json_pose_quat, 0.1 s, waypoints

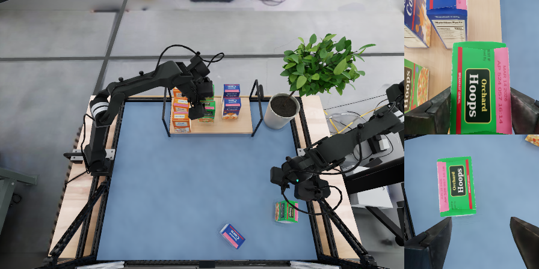R -143 -303 165, -44 12 -89, 28 96 -1, 52. L 217 3 179, -3 -48 -88, -100 1 2, 41. Camera -253 14 920, 41 0 -91, 0 -100 0
{"right": {"position": [-0.143, -0.303, 0.165], "rotation": [0.234, -0.139, -0.962, -0.030], "gripper": 0.052}, "left": {"position": [0.217, 0.003, 0.179], "rotation": [0.185, 0.683, -0.687, 0.167], "gripper": 0.041}}

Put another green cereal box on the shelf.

{"right": {"position": [-0.160, -0.324, 0.162], "rotation": [0.248, -0.085, -0.965, -0.017]}, "left": {"position": [0.253, 0.002, 0.173], "rotation": [0.183, 0.680, -0.690, 0.168], "gripper": 0.034}}
